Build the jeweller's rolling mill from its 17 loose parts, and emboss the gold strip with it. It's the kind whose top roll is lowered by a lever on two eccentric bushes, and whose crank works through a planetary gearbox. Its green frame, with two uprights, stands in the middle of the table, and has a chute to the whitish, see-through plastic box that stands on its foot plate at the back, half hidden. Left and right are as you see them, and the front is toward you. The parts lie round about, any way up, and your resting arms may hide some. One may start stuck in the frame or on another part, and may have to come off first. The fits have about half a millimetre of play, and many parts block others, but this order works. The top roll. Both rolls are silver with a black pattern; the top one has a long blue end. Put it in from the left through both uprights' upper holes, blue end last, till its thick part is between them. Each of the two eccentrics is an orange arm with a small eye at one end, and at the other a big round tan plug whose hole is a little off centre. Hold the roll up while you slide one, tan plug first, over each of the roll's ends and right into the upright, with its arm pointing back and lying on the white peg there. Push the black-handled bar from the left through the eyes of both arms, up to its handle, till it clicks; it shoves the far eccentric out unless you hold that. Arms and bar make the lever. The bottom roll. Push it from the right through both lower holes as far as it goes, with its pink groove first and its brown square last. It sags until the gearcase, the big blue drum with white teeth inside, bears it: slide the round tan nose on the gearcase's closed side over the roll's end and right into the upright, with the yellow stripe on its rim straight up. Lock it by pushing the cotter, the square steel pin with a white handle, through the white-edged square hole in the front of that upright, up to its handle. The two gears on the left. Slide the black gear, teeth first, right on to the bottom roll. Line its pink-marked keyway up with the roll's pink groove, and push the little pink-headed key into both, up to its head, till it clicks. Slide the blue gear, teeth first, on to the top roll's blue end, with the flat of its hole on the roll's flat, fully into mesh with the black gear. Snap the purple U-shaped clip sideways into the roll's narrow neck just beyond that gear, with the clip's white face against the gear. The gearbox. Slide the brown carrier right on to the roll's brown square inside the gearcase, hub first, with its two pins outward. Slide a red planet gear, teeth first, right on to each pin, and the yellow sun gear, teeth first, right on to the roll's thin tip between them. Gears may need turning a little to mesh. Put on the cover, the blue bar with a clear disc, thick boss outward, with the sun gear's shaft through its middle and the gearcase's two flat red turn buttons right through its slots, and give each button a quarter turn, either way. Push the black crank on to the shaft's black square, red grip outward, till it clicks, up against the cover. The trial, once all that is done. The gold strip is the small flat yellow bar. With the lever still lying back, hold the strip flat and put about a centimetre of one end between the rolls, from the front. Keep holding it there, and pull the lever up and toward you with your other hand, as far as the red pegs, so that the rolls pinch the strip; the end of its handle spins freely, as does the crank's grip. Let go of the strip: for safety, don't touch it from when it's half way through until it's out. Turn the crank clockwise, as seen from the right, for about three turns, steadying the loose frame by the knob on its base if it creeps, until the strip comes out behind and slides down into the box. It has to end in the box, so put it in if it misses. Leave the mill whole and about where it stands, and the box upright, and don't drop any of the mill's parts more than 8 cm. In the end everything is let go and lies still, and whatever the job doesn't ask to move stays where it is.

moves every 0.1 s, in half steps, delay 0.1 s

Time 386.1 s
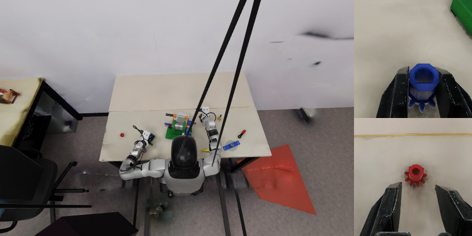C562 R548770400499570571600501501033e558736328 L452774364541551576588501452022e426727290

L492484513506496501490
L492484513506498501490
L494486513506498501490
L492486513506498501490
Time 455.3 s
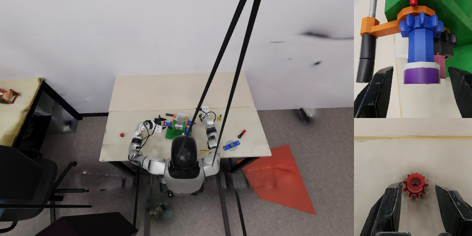C562 R548775405497570571600502503033e555733331 L477750376579548538488573432053e434731314

R500512512
R500514512
R500512510
R501508504498498498468
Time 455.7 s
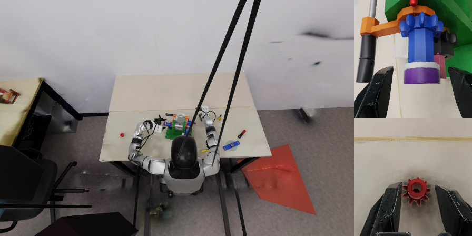C562 R548777407496570571600502504033e553731333 L477750376579548538488573432053e434731314

R502504502498498498468
R498500502500498498482
R500500500500498498484
R498500500500498498484
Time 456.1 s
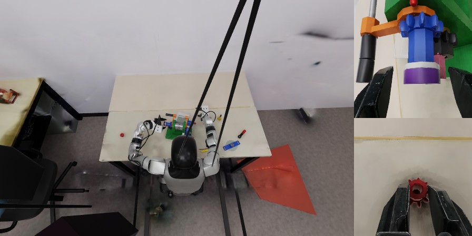C562 R548777407496570571600502504017e552730334 L477750376579548538488573432053e434731314

R498502500500498498484
hold
hold
hold
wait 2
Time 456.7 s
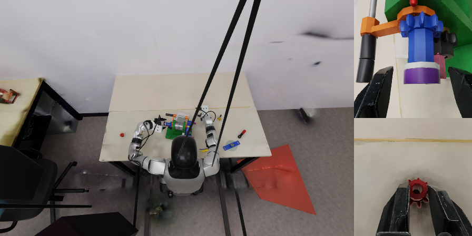C562 R548777408496570571600501505017e552730334 L477750376579548538488573432053e433731314

hold
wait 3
R500486500 L481488491
R500472500 L464478484
R498462502 L453466476
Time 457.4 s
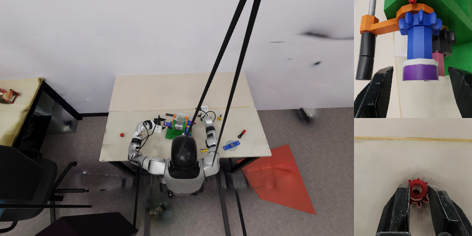C562 R548776407496570571600500506017e553731333 L474749374578549538488572431053e432730313

R500460502 L453460476
R518470489509496516490 L450470483499486492500
R532474477519488530490 L451484492496472485500
R538476468526482539490 L450490496495464481500
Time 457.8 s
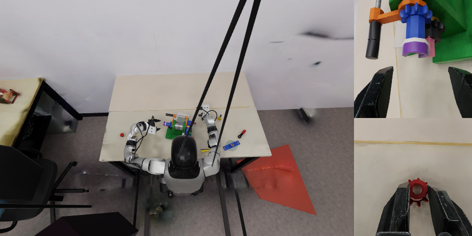C562 R552774404491569572600505507017e558732329 L466746370577548543495571429053e429727307

R527470470529480542490 L449488499497462479500
R525464472531484544490 L449486501499460480500
R530466467529486545490 L449488501499460480500
R529466462524492547490 L449490501497460479492
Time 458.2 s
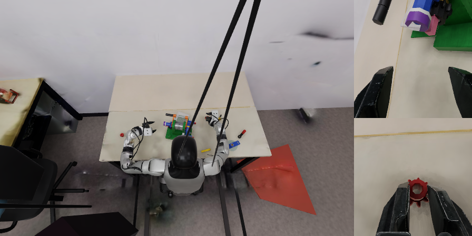C562 R558773397468554578594528519017e569737318 L457747369570541559521567429053e426727297

R529466458520496548490 L447492501497460479492
R520466453514502549490 L445496499497460481495
R510464451508506550490 L445500499497460481500
R505456446508510548490 L445504499497460479500
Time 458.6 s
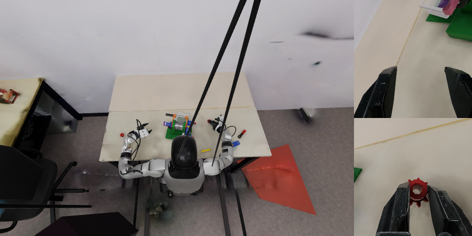C562 R560772388455538581583551522017e573740308 L448748368558536573545561435046e426727289

R506452442510514548490 L445508499495458479500
R516440444521516542490 L446510497495458479500
R521428447532518540490 L446514497495460481500
R511428457534514538490 L444514496495460481500
